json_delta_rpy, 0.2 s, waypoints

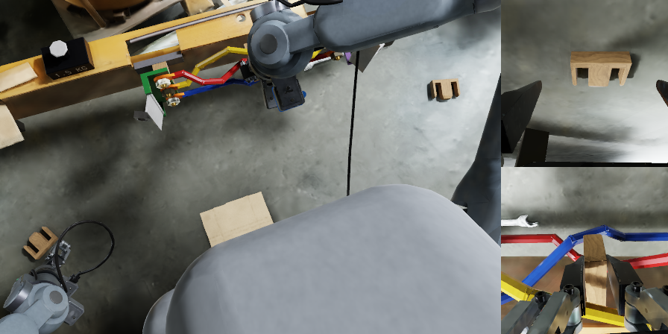R 429 -120 317, 27 0 -96, 2 100 1, 20. L 258 502 73, 44 23 -87, -48 88 -1, 93. Camera 101 23 1206, 16 -6 -98, -35 -94 0

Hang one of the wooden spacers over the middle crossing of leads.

{"right": {"position": {"x": -0.7, "y": -0.9, "z": -17.5}, "rotation": {"roll": -0.2, "pitch": 0.3, "yaw": 0.1}, "grip": 0.00}, "left": {"position": {"x": -0.1, "y": -0.1, "z": -0.1}, "rotation": {"roll": 0.0, "pitch": 0.0, "yaw": -0.1}}}
